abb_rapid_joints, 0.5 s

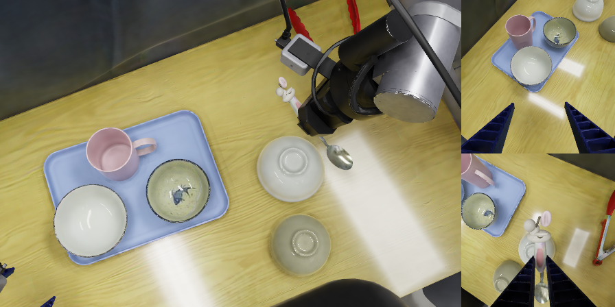R joints -35 -64 20 -117 -73 83 -73, 380 -219 198, 27 29 -92, 49 -86 -13, 17. L joints 34 89 18 -132 99 36 128, 288 257 204, 37 -53 -77, -82 -57 0, 74. Camera 167 -5 1014, 23 -10 -97, -38 -93 0
T_ROB_R: MoveAbsJ [-34.5,-64.4,19.9,-117.0,-73.1,83.1,-72.7], vmax, fine, tool0;
T_ROB_R: g_MoveTo 17.3;
T_ROB_L: MoveAbsJ [34.4,88.5,17.6,-131.7,99.5,35.8,127.8], vmax, fine, tool0;
T_ROB_L: g_MoveTo 73.5;

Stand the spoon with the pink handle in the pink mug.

T_ROB_R: MoveAbsJ [-38.6,-57.6,22.2,-118.3,-67.8,78.2,-73.6], vmax, fine, tool0;
T_ROB_R: g_MoveTo 0.0;
T_ROB_L: g_MoveTo 74.2;
